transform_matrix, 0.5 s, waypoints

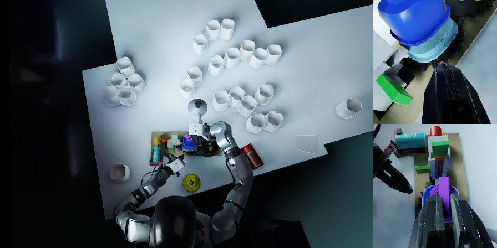R 364 -43 157, 6 68 -73, 100 -8 1, 9. L 297 0 36, 67 -60 -44, -74 -60 -30, 0. Camera 77 -22 1150, 33 0 -94, -1 -100 0
right matrix: 0.053 0.997 0.058 0.364 0.727 -0.078 0.682 -0.043 0.684 0.006 -0.729 0.157; gripper: 0.009
left matrix: 0.083 -0.738 0.670 0.297 -0.528 -0.603 -0.598 0.000 0.845 -0.304 -0.440 0.036; gripper: 0.000

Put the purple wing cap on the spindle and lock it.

right matrix: 0.057 0.997 0.057 0.364 0.737 -0.080 0.671 -0.043 0.674 0.004 -0.739 0.149; gripper: 0.000
left matrix: 0.081 -0.739 0.669 0.297 -0.527 -0.601 -0.600 -0.001 0.846 -0.304 -0.439 0.037
